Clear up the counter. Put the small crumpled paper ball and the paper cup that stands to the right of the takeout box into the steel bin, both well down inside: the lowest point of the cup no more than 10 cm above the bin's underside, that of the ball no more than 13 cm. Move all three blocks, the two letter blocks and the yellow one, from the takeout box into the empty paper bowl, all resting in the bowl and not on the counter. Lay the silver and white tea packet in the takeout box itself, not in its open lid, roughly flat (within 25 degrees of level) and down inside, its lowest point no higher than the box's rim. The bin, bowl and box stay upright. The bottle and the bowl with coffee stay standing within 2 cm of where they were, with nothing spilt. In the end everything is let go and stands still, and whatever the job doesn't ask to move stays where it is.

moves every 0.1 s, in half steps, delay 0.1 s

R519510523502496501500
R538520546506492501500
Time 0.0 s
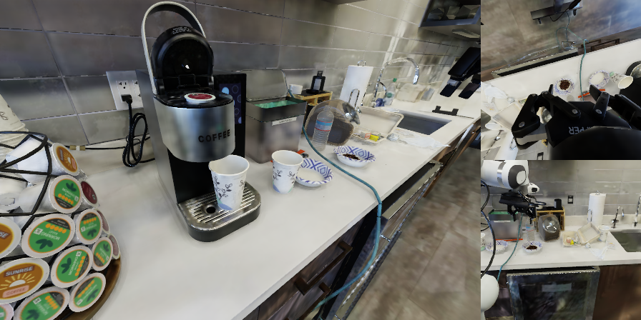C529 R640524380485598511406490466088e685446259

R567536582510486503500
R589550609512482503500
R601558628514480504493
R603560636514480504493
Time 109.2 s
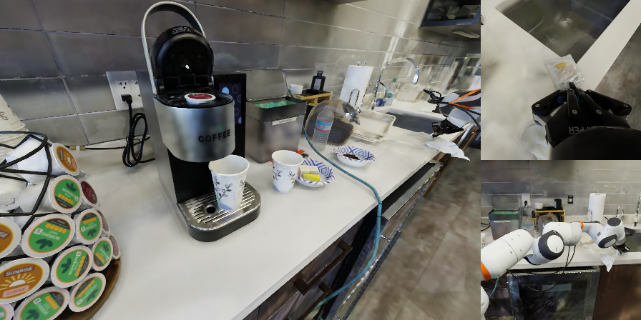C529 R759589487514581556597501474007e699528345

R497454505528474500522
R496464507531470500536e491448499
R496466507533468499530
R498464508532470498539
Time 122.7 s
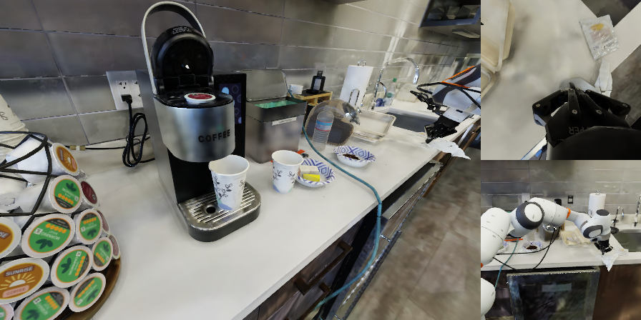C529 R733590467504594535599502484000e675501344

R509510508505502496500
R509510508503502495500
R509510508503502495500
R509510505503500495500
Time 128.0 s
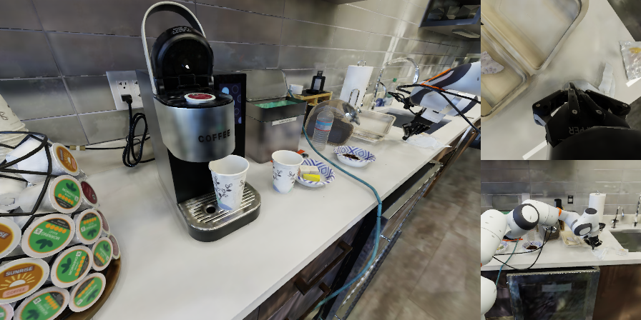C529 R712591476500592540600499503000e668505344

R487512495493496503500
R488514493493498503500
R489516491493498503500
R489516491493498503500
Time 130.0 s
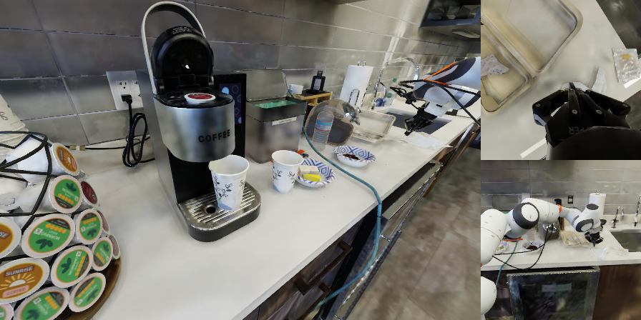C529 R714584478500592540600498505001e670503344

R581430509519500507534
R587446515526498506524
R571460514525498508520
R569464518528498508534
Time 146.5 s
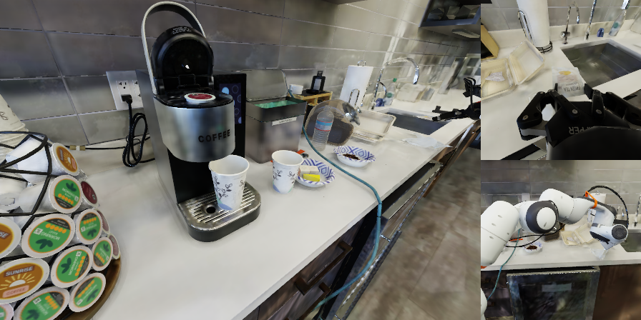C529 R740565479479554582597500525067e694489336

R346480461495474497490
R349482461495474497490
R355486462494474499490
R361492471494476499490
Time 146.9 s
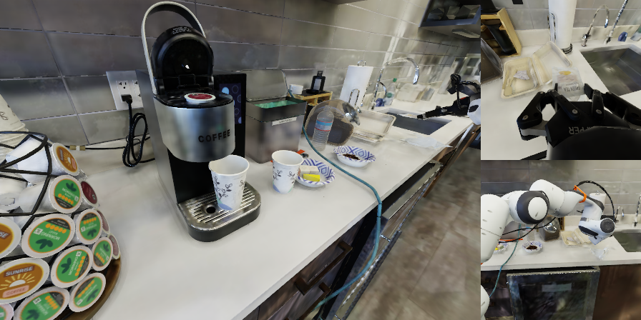C529 R716562476469556577593500538067e687481333

R365496480494476499490
R370504492495476497490
R371508502497476498490
R374514511497478498490
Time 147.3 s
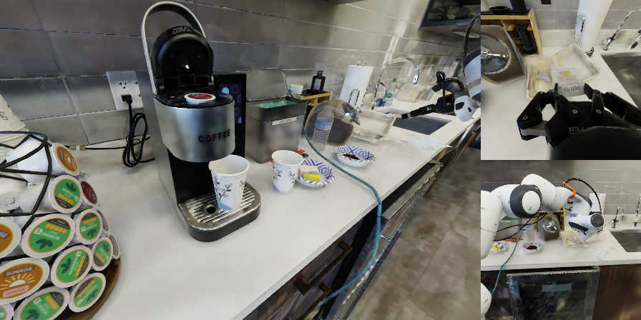C529 R694561474459558570586500550067e681476330

R377518519497478498490
R393526527497482498490
R408534536497486498490
R436550545496492500490
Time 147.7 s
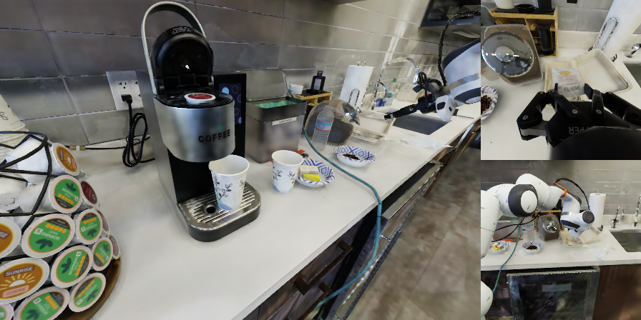C529 R673563473451559564579500561067e677477331

R455562552
R475572553
R488576551
R500574547500506500490
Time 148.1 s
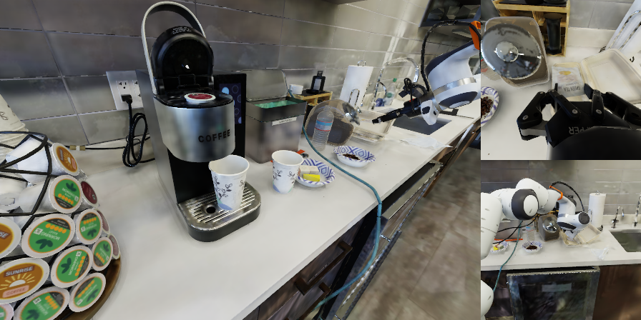C529 R664570475448560560576501565067e674482334

R506568541502508501490
R510560538504508500490
R513552536504508500490
R516546535504508500490
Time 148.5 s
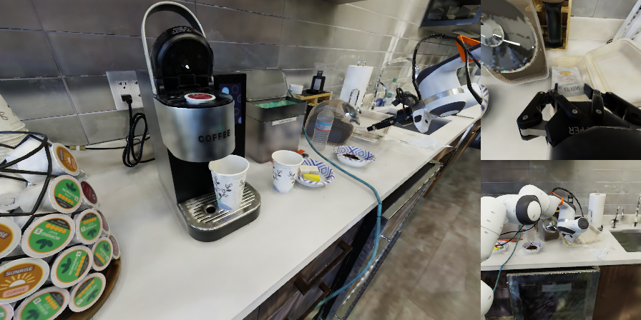C529 R662579476447561559576502565067e674487337

R516540535504508500490
R516528535506508501490
R514520534507508500490
R515512533507508500490
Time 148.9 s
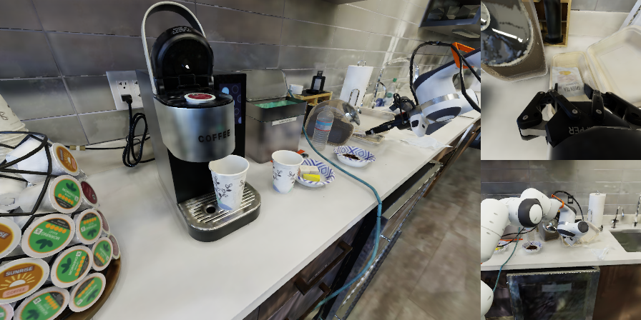C529 R662584477447562559576503565067e674490339

R514510532505508499490
R515508530504508500517
R513508529504508500517
R513510529504506500517
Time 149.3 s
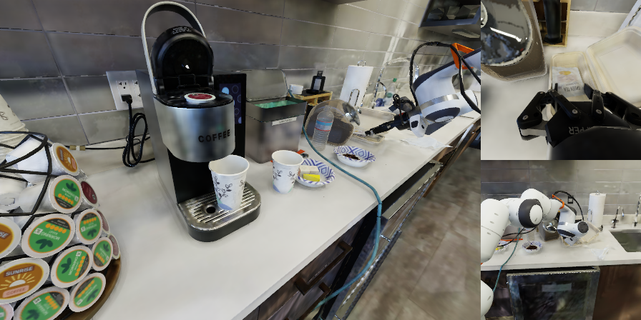C529 R662584477448561559576502565070e674490339

R514510527504508500511
R517500526504508500500
R518490525504508500500
R523472521504506500500
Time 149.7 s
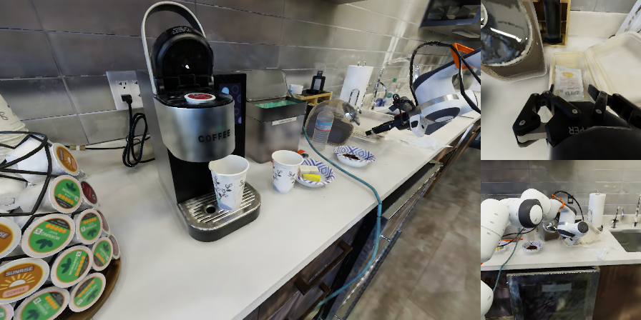C529 R663584477448561559576502565084e674490339

R527456514504506500500
R533434503503506499505
R538420490502506501505
R545408471
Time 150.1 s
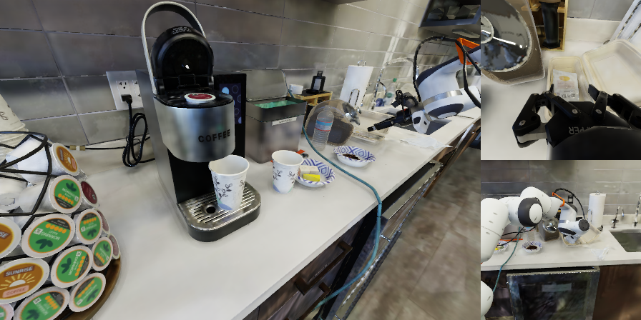C529 R665578479448560561576500565087e675488338

R548402454496506502500
R549396438495504501500
R549392427495504501500
R543390416493504503500
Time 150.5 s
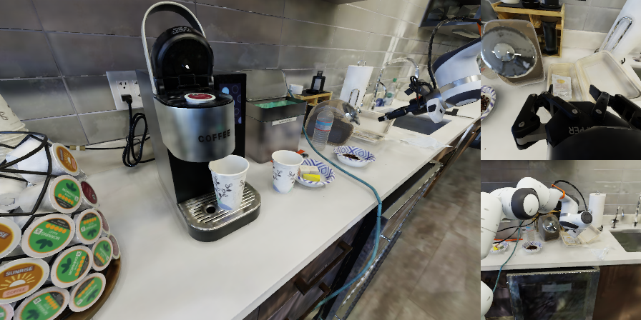C529 R670563475449559562577498564089e676478331

R543390409495504504500
R530424430495504504500
R520458451495504504500
R512488472493506503500
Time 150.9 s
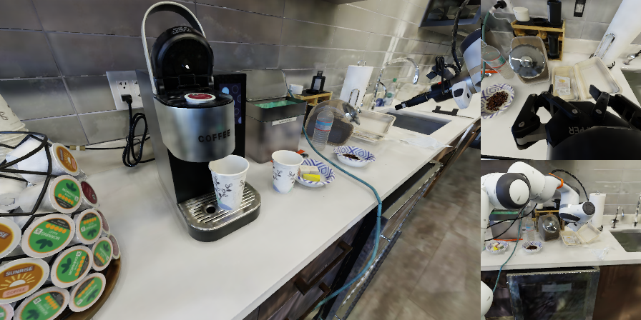C529 R675548465448559562576498565089e677467321

R509506489495506501500
R510510499495506501500
R509506505496506500500
R509502508497504501500
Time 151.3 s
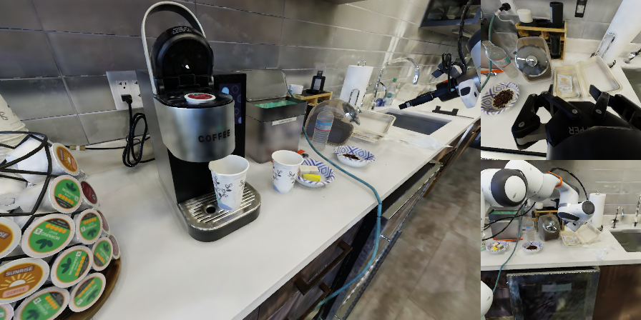C529 R675547461448559562576500565089e677464318

R510500511
R510500511497506501500
R510500511497506501500
R510500511497506501500
R510500511497506501500
R510500511497506501500
R510500511
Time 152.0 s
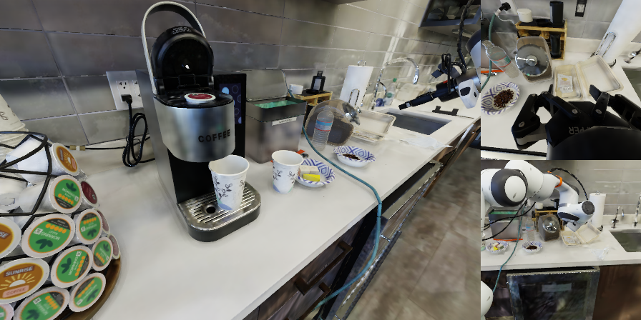C529 R675548461448559561577500564089e677464318

R510498511
R508498510
R505500510
R504500509
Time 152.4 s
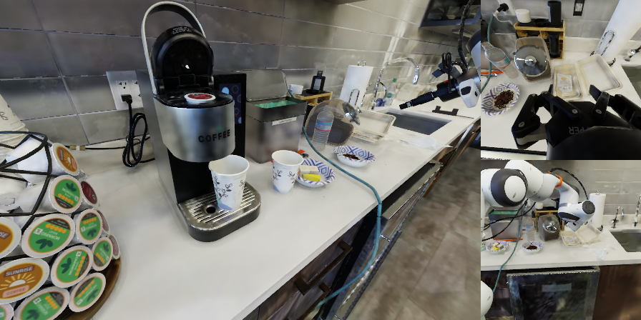C529 R676548461449560561578502563089e677464318

R504500509
R504500509
R504500509
R504500509
R502500508
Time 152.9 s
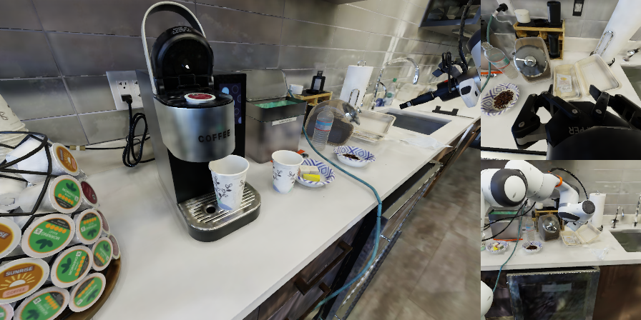C529 R676547461449560562578501563089e677464318

done
